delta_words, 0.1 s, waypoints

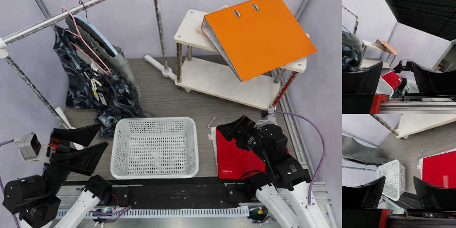R 192 744 361, -40 39 83, 70 71 1, 87. L -201 504 238, 59 -53 61, 40 -47 -79, 87. Camera 961, -3 86 51, 100 3 0

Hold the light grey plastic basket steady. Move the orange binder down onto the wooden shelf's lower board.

R right 3 down 4 tipnear 1 ccw 1 tipright 2 close 7 L right 6 down 8 away 11
